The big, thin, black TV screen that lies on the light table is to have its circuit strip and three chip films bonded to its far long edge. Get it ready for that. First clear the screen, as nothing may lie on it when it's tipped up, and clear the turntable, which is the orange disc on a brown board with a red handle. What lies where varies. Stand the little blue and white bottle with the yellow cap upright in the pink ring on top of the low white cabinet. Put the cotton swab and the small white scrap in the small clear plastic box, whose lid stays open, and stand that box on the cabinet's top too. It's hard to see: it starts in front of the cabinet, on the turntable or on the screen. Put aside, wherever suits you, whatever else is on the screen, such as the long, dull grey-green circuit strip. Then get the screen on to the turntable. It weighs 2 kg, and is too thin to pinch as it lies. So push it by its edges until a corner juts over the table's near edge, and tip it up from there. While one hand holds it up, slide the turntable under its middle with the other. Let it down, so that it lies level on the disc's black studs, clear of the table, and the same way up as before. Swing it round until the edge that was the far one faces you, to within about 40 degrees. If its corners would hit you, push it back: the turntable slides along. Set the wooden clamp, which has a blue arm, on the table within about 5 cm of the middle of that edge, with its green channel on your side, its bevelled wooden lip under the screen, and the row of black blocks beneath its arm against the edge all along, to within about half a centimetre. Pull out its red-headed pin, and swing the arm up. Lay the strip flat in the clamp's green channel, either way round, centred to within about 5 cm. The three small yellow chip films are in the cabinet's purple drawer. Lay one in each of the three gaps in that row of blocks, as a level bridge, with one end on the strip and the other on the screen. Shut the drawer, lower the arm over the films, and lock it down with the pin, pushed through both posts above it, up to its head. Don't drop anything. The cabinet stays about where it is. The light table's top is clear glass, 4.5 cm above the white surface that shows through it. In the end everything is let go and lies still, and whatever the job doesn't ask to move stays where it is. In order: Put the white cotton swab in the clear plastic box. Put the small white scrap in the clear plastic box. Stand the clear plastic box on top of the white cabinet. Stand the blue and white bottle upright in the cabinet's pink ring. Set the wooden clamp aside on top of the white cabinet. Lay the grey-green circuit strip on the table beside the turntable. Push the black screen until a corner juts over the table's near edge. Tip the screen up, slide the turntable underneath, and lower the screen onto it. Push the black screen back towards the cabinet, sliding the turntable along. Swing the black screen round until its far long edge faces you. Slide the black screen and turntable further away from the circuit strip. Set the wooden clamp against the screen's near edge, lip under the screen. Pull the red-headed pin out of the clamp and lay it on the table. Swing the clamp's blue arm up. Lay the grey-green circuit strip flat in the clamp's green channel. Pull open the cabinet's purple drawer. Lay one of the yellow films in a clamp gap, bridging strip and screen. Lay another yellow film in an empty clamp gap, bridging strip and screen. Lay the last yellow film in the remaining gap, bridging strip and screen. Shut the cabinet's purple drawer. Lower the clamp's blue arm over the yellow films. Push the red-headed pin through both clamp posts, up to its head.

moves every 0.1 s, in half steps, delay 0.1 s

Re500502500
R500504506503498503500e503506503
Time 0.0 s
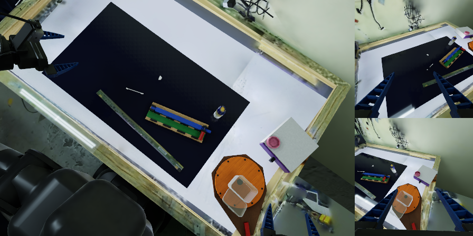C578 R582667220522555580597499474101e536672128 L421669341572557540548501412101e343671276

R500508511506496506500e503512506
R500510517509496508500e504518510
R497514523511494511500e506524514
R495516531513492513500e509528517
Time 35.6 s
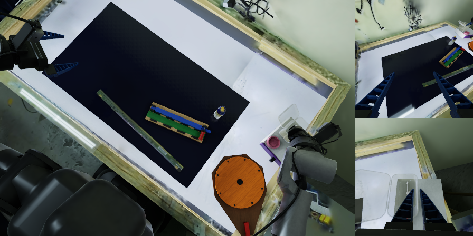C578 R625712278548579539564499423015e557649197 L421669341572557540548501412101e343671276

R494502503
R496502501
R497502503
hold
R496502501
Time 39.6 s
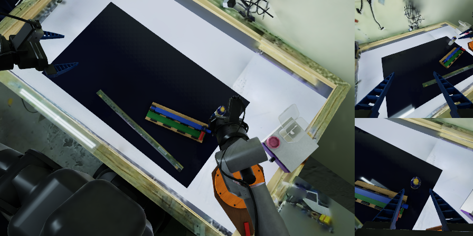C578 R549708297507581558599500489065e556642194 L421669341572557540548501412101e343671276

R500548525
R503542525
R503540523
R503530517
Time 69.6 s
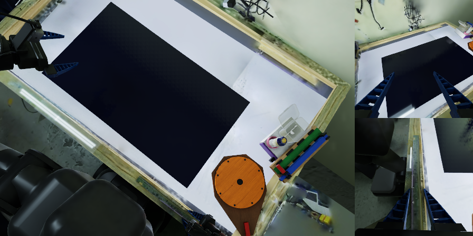C578 R514731204446574540559500580035e535630133 L420670342572558539547502412095e343670276

R509450514 L452560529502530530460
R516444527 L441574534502538538460e501430516
R534460562501500499464 L435580537500538540460e506414520
R551478590501500499464 L429588540500536542461
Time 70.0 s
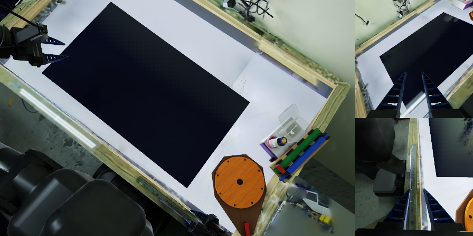C578 R517722208446574540560501580028e533629133 L410682347565572524521514403032e345661280

R554484602503498497478 L429586537500538542476
R554486602 L432582537500540542494
R556490600500498492500 L432580537500540542500e553412541
R556494600499500487500 L429582537503538542500e571402542
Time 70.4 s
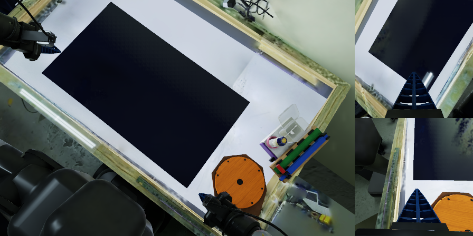C578 R528719227448575540561500580000e546635143 L397699355545589509486517402000e352647288

R554496602497502480500 L422586536503536545500
R553500600494502475500 L420590533499536547500
R551504602491502466500 L422582533500536545500e596478556
R553510603488504460500 L428578530502534541500
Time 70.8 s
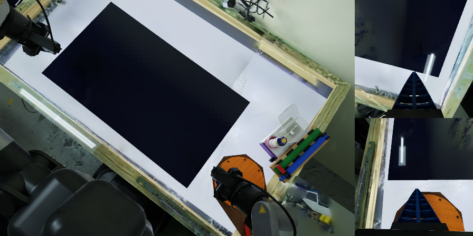C578 R541720246462585536563495578000e555642159 L383715364519598503454512412000e368633297

R550510603488504455500 L444558520500524531500
R551514602486504452500 L460542514499518521500
R547514595486502455500 L483520509501510510500
R543516587486504458500 L494506503
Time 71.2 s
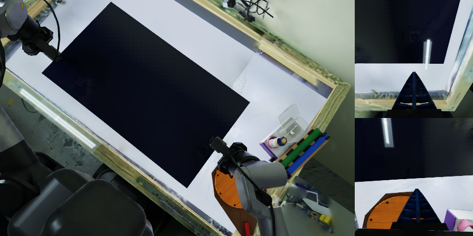C578 R553723266494596528563482576000e558645181 L373725368500600503438502421000e378635304

R531512565490504468500
R519508549493500476500
R511504523496500487500
R500502508
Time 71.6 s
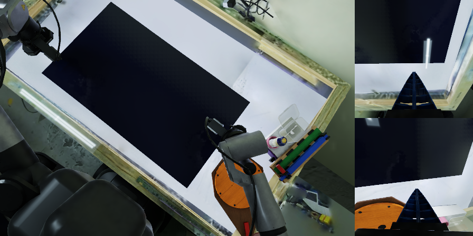C578 R560725278515597521560474576000e556646199 L373726368499600503438502422000e378635304

hold
hold
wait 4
R499506501 L501506499
R499512501 L501512499
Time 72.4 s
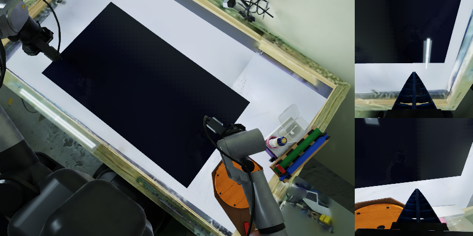C578 R560726278516596521559474576000e555646201 L373726369499600503438502421000e378635304

R496514501 L501516496
R497514500 L503514497497500500500
R497514500 L503512497
R497514500 L501510499
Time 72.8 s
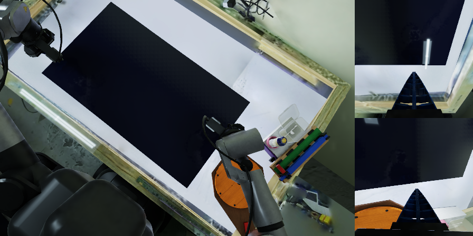C578 R560728279516596521559473576000e555646201 L373728368499600502439501421000e378636304

R497510500 L503508500
R497510500 L504508499
R499512501 L503510500
R497512500 L503510500
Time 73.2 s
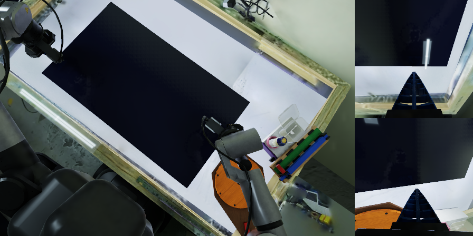C578 R559729279516596521559473576000e555647202 L373730368499600502439501421000e379636305

R497512500 L504510499
R497512500 L503510500
R497514500 L503512497
R497514500 L504512499
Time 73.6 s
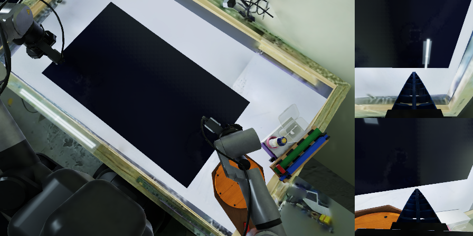C578 R559731279516596521559474576000e555648202 L373732368499600502439501421000e379637305

R499510499e497496506 L504510499
R499506499e499494504 L503504500
R500506497 L503504500
R500506497 L503504500
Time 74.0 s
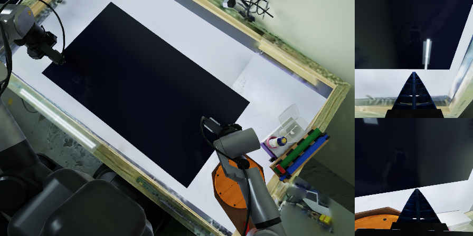C578 R559732280516596521559473576000e555647203 L373733368499600502439501421000e379637305

R500506497 L503504497
R499506496 L503504497
R499506496 L503504497
R499506496 L503504497
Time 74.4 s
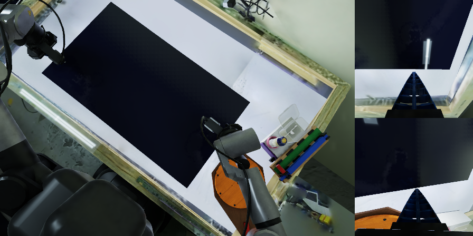C578 R559732280516596521559473576000e555647203 L373733368499600502439501421000e379637305

R499506496 L503504497
R499506496 L503504497
R499506496 L503504497
R499506496 L503504497
R499506496 L503504497
R499506496 L503504497
R499502496 L503502497
R499500496 L503500497
R492500503 L510500493496502499500
R486502509 L514502489493502499500
R489502517499498501500 L506502483497498500500
R497502523499494501500 L491502477500496500500
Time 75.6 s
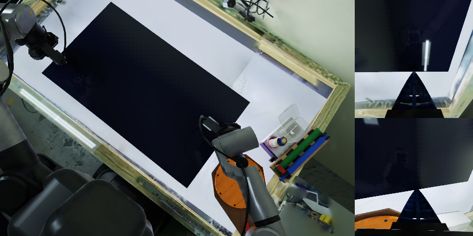C578 R558732280516597520559474576000e554647204 L375733366500600500439500421000e379637305

R497502523501494501500 L486502477
R494502523501494501500 L486502477499496499500
R494502525501492501500 L484502476500492500500
R492502525501492501500 L489502477500494500500
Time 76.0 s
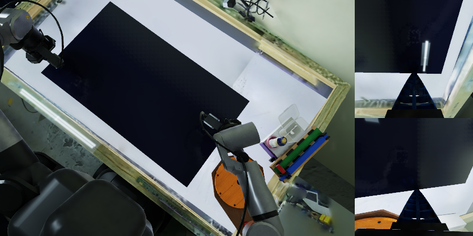C578 R559732284516597520556474578000e553648207 L372733362500600500442500418000e375635302

R492502525501492504500 L490502476499496499500
R490502530501492504500 L489502472499494499500
R490502527503494503500 L491502475
R489502526501492501500 L496502476499496499500
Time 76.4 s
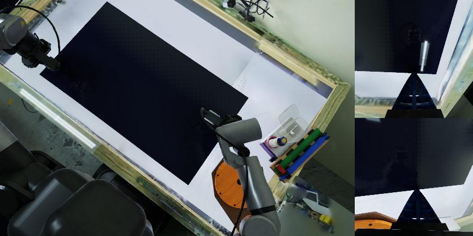C578 R560732288515597521553474581000e552649210 L369733358499600501446500416000e370633299

R489502528501492501500 L494502475499494499500
R487502527501492504500 L494502475497496497500
R486502526501492504500 L498502476497496497500
R486502526503494503500 L500502477499496499500
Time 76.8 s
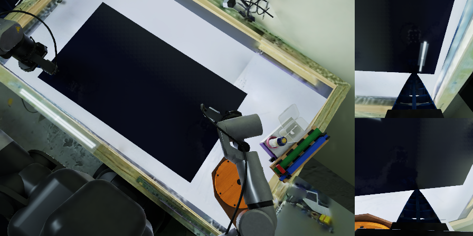C578 R560732292515597521549474583000e550650214 L366732354499600501450500413000e364634295

R485502524503494503500 L501502479499496499500
R486502523501494504500 L504502482
R485502521501494504500 L506502483499498496500e452558475
R483502520501494504500 L501500482e445566471
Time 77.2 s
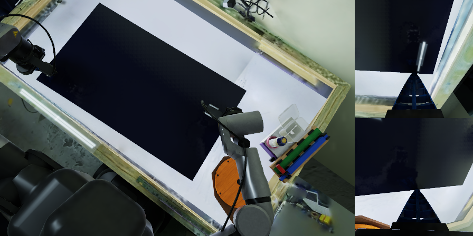C578 R561732295514597522547474585000e549651216 L364733351498600500453499412000e359636292

R485502518501494504500 L504502484500498497500e443574469
R486502517 L507502484e445576471
R485502516 L508502483e446576472
R485502516501496501500 L508502483499498496500e446578472
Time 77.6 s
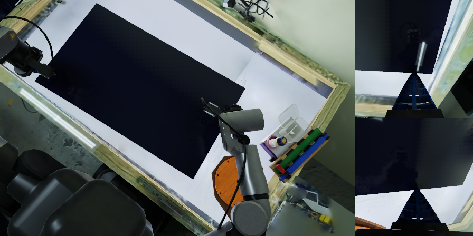C578 R561732298513597522545474586000e547652218 L362732349498600500455500411000e357636290

R485502513 L508502486e450576476
R485502513501494504500 L510504487e453576476
R486502514501494504500 L510504487500498497500e455574478
R485502516 L511504486e457570478
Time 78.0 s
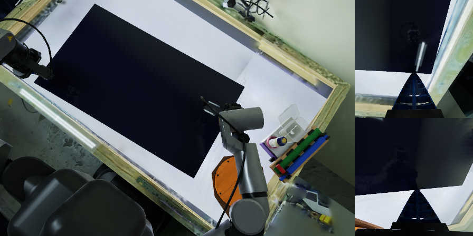C578 R561732299513597522543474587000e547653219 L361732348499600500457500410000e355637288

R485502516 L513502487e463566480
R483502517501494501500 L510502487497500497500e467562482
R480502517501494501500 L508502486e467560482
R480502517501494504500 L507502484499498499500e466560480
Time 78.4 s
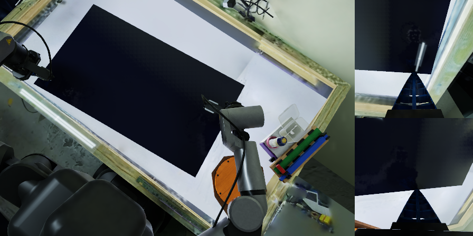C578 R561732301513597522542474587000e546653221 L361732346499600501458500409000e352638286

R480502514501494504500 L507502487e467558482
R480502511 L508502491e472558486
R480502509 L510502493e474558489
R480502509 L508502494e473558490
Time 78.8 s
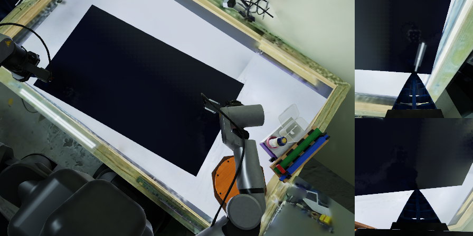C578 R561732302513597523541474587000e545653222 L361732345499600501459501409000e351638284

R480502509 L510502496e475558492
R480502509 L510502496e475558492
R480502509 L510502496e475558492
R480502509 L510502496e475558492
R480502509 L510502496e475558492
R480502509 L510502496e475558492
R480502509 L510502496e475558492
R480502509 L510502496e475558492
R480502509 L510502496e475558492
R480502509 L510502496e475558492
R477502520504494504500 L504502484497498497500
R478502531506492503500 L498502473497496497500
R478502531506492503500 L498502473
R476502530507490501500 L500502475499496499500
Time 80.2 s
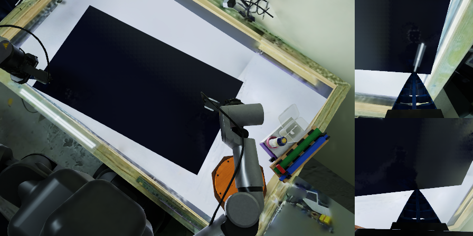C578 R561732304513596524539473588000e544654223 L359733342500600501461500408000e350638282

R476502535510490501500 L498502470499494499500e496482482
R475502531510492501500 L500500475e500478489
R475502531510492501500 L498502473497496500500
R473504533510490501500 L500502472499494499500
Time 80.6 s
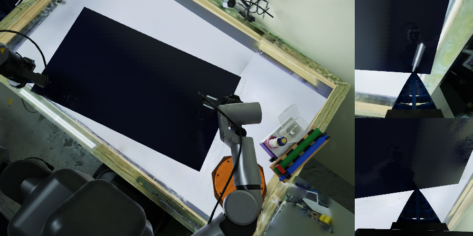C578 R561732309514594530534467588000e543655224 L357732338499600501466500406000e349636279

R475504528507490501500 L501502476
R475504528510490501500 L501502476499496499500
R475504534513490501500 L501502473499494499500e503478486
R473504527508492503500 L503500477e506476491
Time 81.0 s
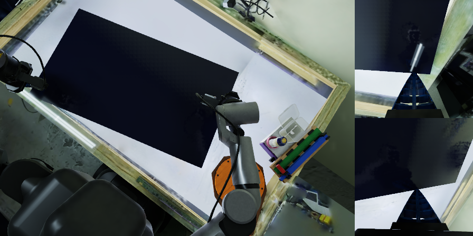C578 R560732314514592536529461587000e543656224 L356732334499600501470501404000e347634275

R473502527507490501500 L501502473499496499500
R472502534510490501500 L501502470499496499500
R473502530510492501500 L503502475
R472502528510490501500 L503502477499496499500
